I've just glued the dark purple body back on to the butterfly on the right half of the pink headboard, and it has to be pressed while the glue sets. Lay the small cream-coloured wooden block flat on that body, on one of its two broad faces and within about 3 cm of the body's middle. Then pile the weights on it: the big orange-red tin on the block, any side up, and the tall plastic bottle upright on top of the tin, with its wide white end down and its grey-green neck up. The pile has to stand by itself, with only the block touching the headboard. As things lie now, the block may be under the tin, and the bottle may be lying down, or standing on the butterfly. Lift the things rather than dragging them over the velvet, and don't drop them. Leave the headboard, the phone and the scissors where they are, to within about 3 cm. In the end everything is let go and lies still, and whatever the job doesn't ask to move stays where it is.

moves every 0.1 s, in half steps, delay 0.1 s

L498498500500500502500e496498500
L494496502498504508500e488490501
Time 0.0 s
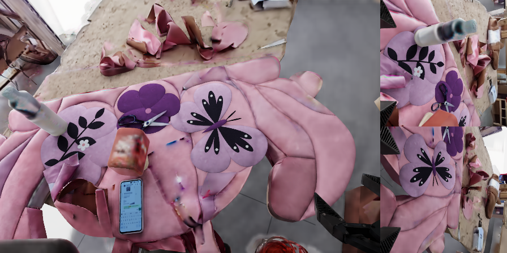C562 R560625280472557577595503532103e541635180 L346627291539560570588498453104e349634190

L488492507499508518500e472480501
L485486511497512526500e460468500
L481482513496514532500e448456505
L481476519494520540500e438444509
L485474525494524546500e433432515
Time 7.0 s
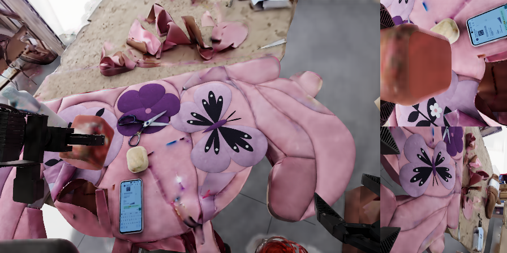C562 R560625280472557577595503532103e541635180 L409633318506591540401500515090e329571263

L419422520506496500490
L435436517504496498490
L466462510
L486480509
L498492504
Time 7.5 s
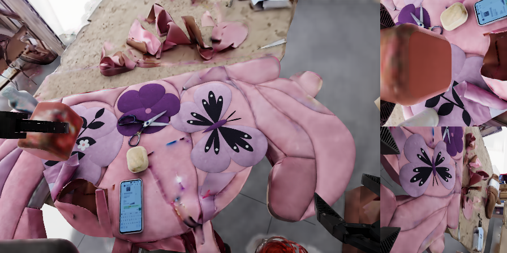C562 R560625280472557577595503532103e541635180 L396622320506591542401500513090e324570254

L498494504
L500494504
L500494504
L500494504
L500496502
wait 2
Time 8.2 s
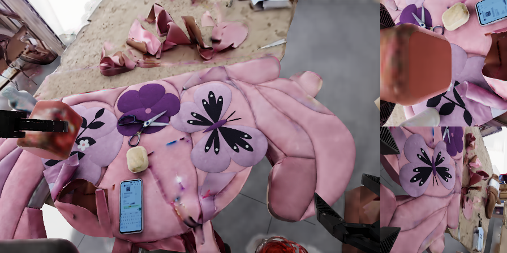C562 R560625280472557577595503532103e541635181 L396621320506590542401500513090e324570254

hold
R498500502e500500502
R494502508502496500500e500504506
R489504519504494498500e499508512
R483506529504490498500e499512520
R474506537506486498500e501514528
R464508546508482498500e500518534
R459508554508480496500e498520542
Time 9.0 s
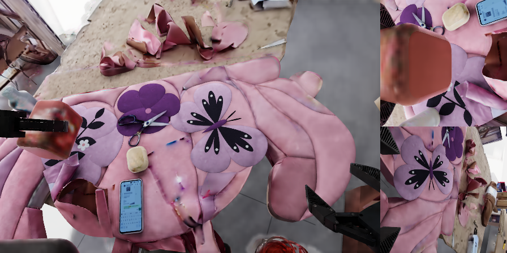C562 R555626287466555577591499542103e540638186 L396621320506590542401500513090e324570254

R449508561510476494500e498520548
R435506567512472491500e497520554
R427506570512470491500e495520558
R414504574511466489500e495520564
R404502575513462487500e493518568
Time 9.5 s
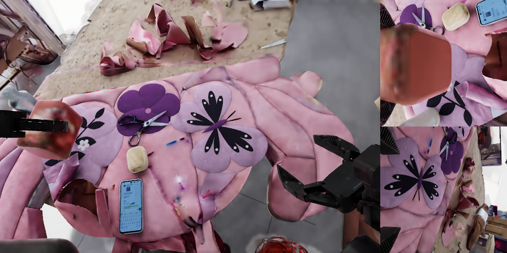C562 R540628304453552572578487561103e539643199 L396621320506590542401500513090e324570254

R390500574515458485500e492516573
R379498570517458481500e488514575
R369496567519456479500e486510577
R359494559519452475500e486506579
R352496549521452473500e486502581
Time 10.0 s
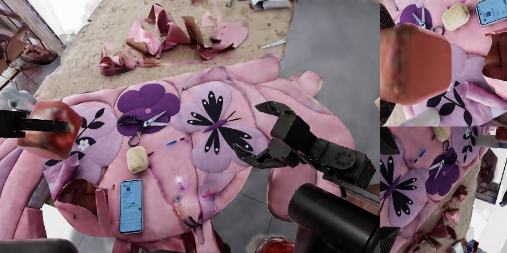C562 R511629320438553558546464581103e536645216 L396621320506590542401500513090e324570254

R346496540522450469500e484498579
R345500526522450467500e484494579
R344502514524448465500e484490579
R346508504526446461500e482486577
R353516493528446459500e482482575
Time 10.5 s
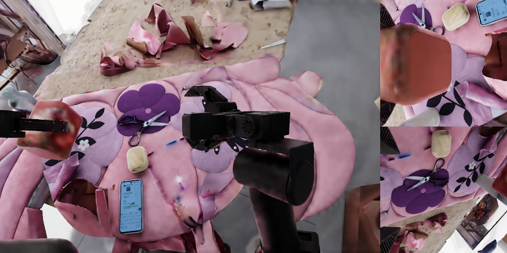C562 R473630326434563542494440580103e533644235 L396621320506590542401500513090e324570254

R361522481528448457500e483480571
R374532472528448455500e483476567
R386540468530448454500e483474563
R402548467530450452500e485472559
R418554464528452453500e485470557
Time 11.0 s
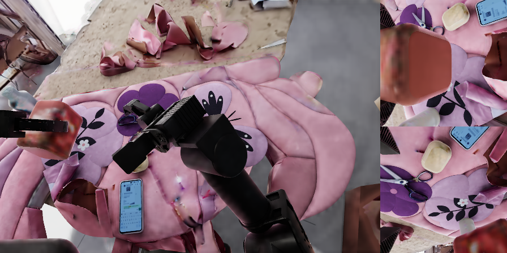C562 R444639320447578533439437548103e529638250 L396621320506590542401500513090e324570254

R436556463528454453500e487470553
R452560466528456453500e488470547
R467562472528458455500e488470543
R479560477526462457500e490472539
R491558480522466459500e492472534
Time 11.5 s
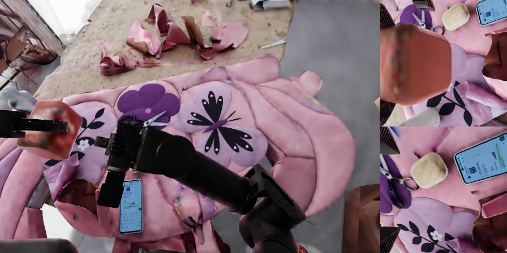C562 R433653313466587536409460510103e526632261 L396621320506590542401500513090e324570254

R499554486520468461500e491474530
R508548492520472463500e493476526
R510540494516476469500e495478522
R512534495513478473500e497482518
R512526499511484479500e497486514
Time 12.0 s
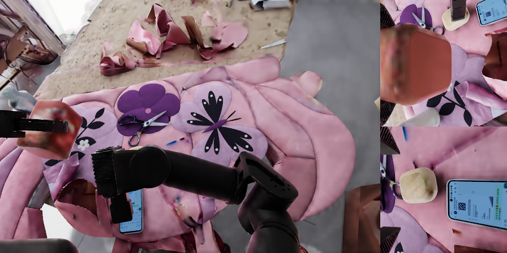C562 R435666310484588545402492480103e524627267 L396621320506590542401500513090e324570254

R510518502509490486500e498490510
R506512502505494490500e498494506
R504506502502496496500e500496504
hold
hold
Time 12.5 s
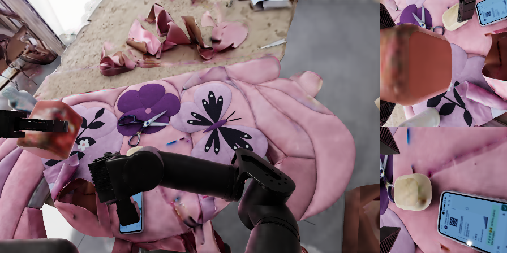C562 R436668310488587548403500475103e524625269 L396621320506590542401500513090e324570254

hold
hold
R493524512502500500500e498502500
R484570535506498502500e496504498
R486586537506498502500e496506496
R499552516e500504498
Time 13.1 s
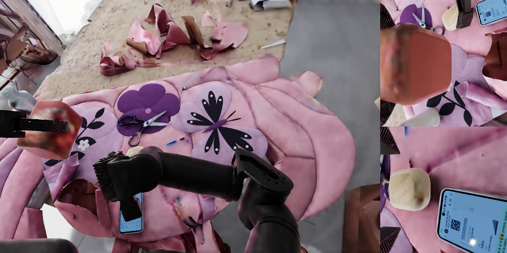C562 R433678316485585551404500473103e524625269 L396621320506590542401500513090e324570254

R502516502
hold
hold
hold
R500500500500500500460
R500500500500500500460
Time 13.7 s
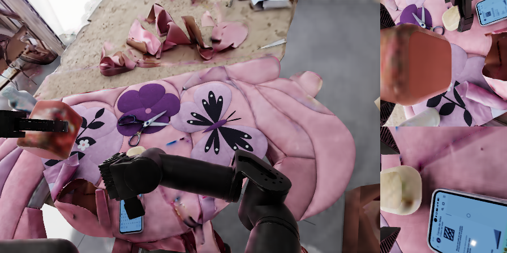C562 R433680316486585551404500473101e524625268 L396621320506590542401500513090e324570254

R500500500500500500460
R500500500500500500460
R500500500500500500460
R500500500500500500460
R500500500500500500460
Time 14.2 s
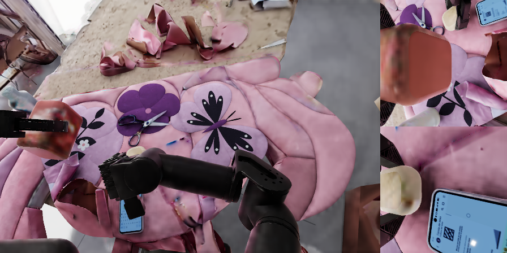C562 R433680316486585551404500473070e524625269 L396621320506590542401500513090e324570254

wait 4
R500484500
R500468500
R512446509502508502490
R525434515502518502490
R541434524500530502490
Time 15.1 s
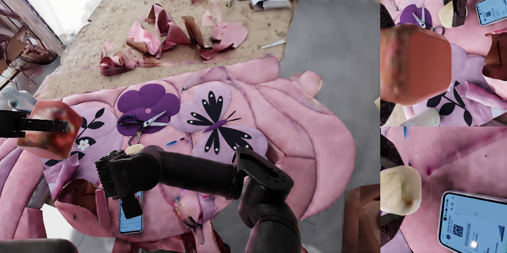C562 R436672317489585551402500480070e525623270 L396621320506590542401500513090e324570254

R551438527500536500490e517472515
R558440529502538500490e521466519
R560438529504538500490
R547450522502530500490
R535462516500524502490e519450523
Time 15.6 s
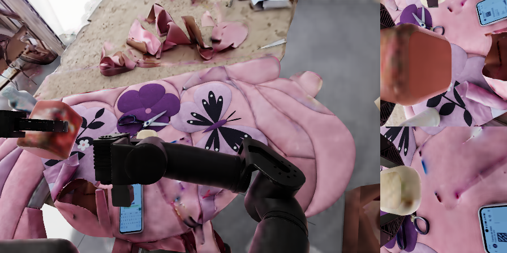C562 R450658323506585552401500512070e528618273 L396621320506590542401500513090e324570254

R519476511502512500490
R508486508
hold
hold
hold
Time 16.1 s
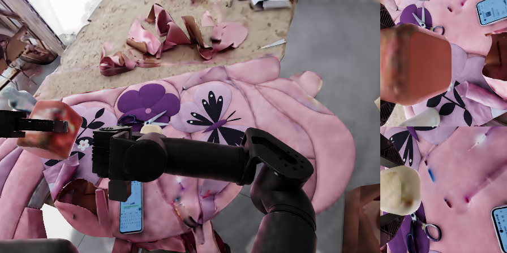C562 R452655324509585552401500517070e531612275 L396621320506590542401500513090e324570254

hold
R508510506498504500490e504498500
R533538518492516502490e514490499
R570570537488534503490e528480499
R613590554488548499490e538472496
R648596569492558498490e542468496
R676586575500564496490e546466492
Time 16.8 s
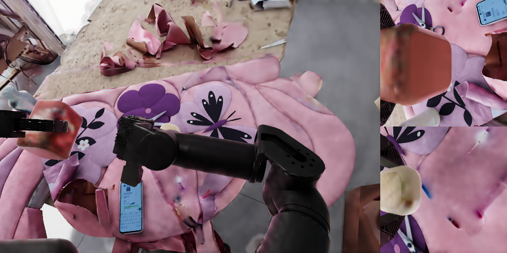C562 R471672334521589540412499547070e536608274 L396621320506590542401500513090e324570254

R686566571506560494490e542468490
R663542554510548494490e536474490
R612522535508532496490e524482493
R549508514504514498490e508492498
R510502503
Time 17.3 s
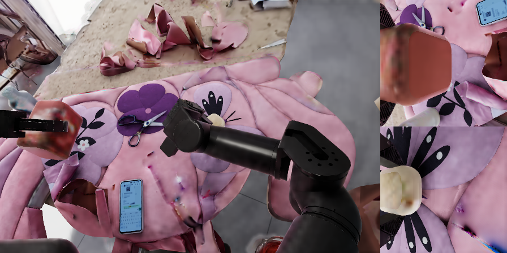C562 R503682346537586535433499575070e543603272 L396621320506590542401500513090e324570254

hold
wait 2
R498502500
R500506500
R500508500
R502508498
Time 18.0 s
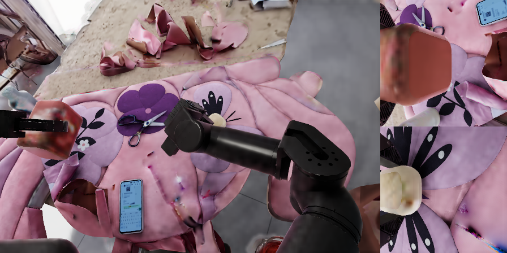C562 R503683346537586535434498575070e544603272 L396621320506590542401500513090e324570254

R500506500
R500506500
R500506500
R502508498e496492506
R502508498e496490506
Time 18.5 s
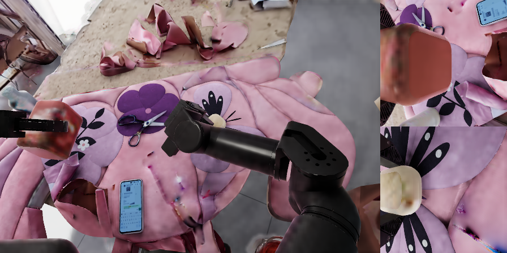C562 R503684346537586535434498575070e543603273 L396621320506590542401500513090e324570254

R502506500
R502506498
R502508498
R500510498
R500510498
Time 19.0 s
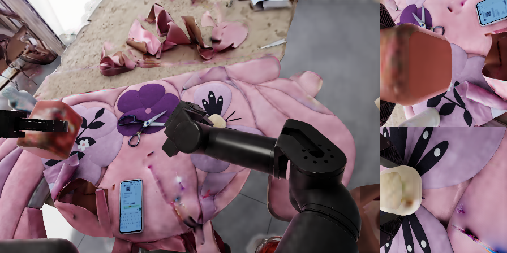C562 R503684346537586535434498575070e543602273 L396621320506590542401500513090e324570254

R502508496
R502508494
R502508494
R502508494
R502508494
R502508494
R502508494
R502508494
R502506494498500498534
R502506494498500498534
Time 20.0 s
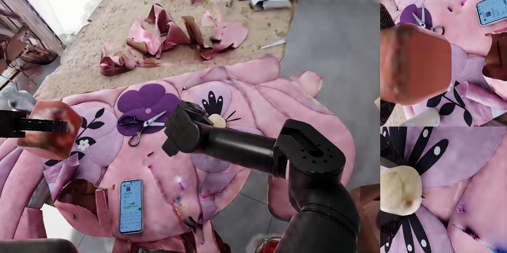C562 R503685346537586535434498575071e543602273 L396621320506590542401500513090e324570254

R502506496498500500531
R500500502500500500517
hold
hold
hold
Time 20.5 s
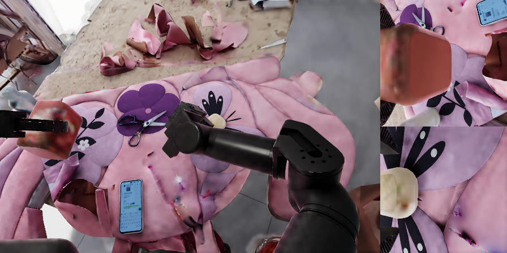C562 R503686346537586535434499575103e543602273 L396621320506590542401500513090e324570254

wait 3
R494486494
R488472491
R479448483
R475432477
R495420474501506514500
R519416475499512522500e559448473
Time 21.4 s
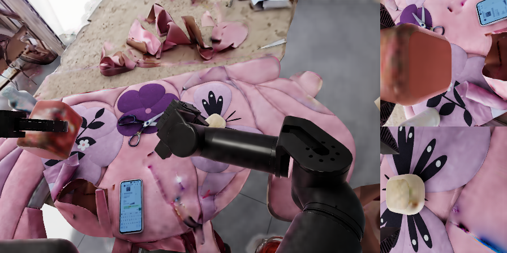C562 R499674340535588533434498575103e547597271 L396621320506590542401500513090e324570254

R551412479497520528500e576442454
R555408483500520532500
R565410483500522534500
R563412481500520534500
R565412481500520534500
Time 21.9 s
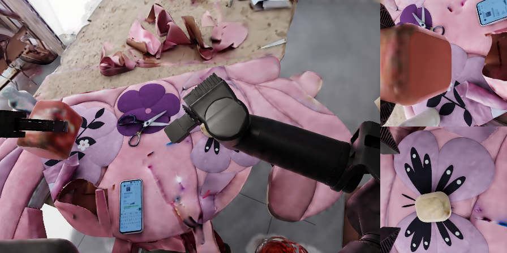C562 R513653333514596525451485586103e563587258 L396621320506590542401500513090e324570254

R565412481500522532500
R567412483500522532500
R565412483500522534500
R569412483500524532500
R569412483498522532500
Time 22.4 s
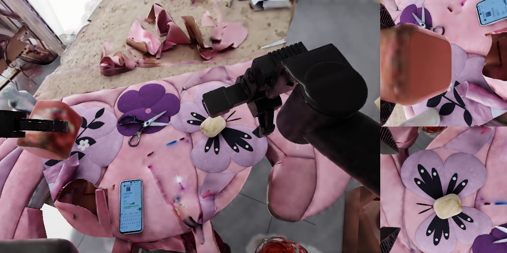C562 R528633327489597521474477594103e575580239 L396621320506590542401500513090e324570254

R567412481498522532500
R571412482500524532500
R557430485499518526500
R547444488499516520500
R522472493499508512500
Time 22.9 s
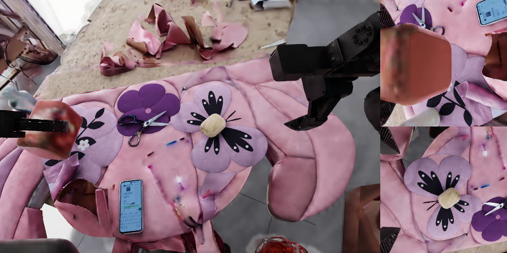C562 R541615322468592521496476597103e578576227 L396621320506590542401500513090e324570254

R510488500
hold
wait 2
L510504500498500496490e502500504
L540510496489498485490e509502518
L584518492474496469490e520504537
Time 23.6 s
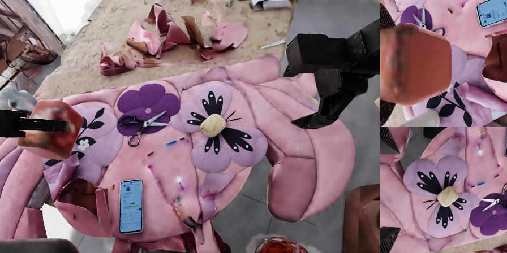C562 R543613322467592522498476597103e578575226 L398621320508591541401503512090e325570255

L628522492464492456490e533508558
L662522494453486444490e544518572
L686516499445480437490e556532579
L701508514439472431490e566546585
L708504530434464429490e576562582
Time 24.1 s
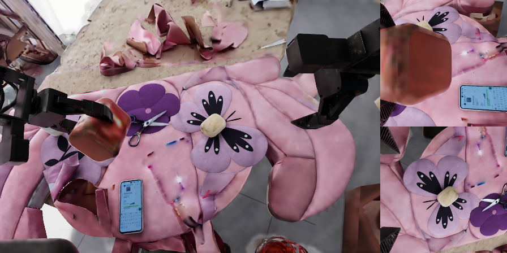C562 R543613322467592522498476597103e578575226 L441623321554584508418555483090e336576271

L699510550429454431490e586578576
L686526567425448438490e593592563
L664554578423442446490e597600549
L642584575424440456490e598604533
L617612560426442470490e595602517
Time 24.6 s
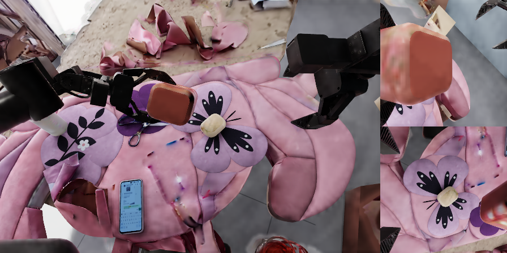C562 R543613322467592522498476597103e578575226 L483630341589546505478552417090e357595284

L596628539431448479490e590596504
L579630516437456487490e582586494
L562622497446464493490e568570489
L547594486460476496490e551552487
L531556482476488497490e532532490
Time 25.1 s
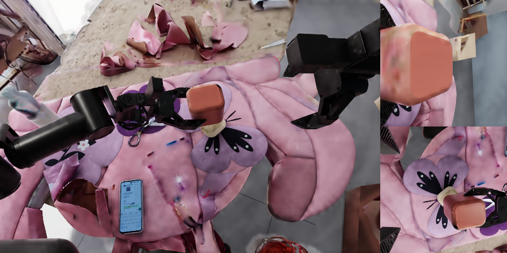C562 R543613322467592522498476597103e578575226 L498658347588544518516508402090e373613285

L518516491490494497490e514514495
L510496496
L508492498
L508492496
L508492496
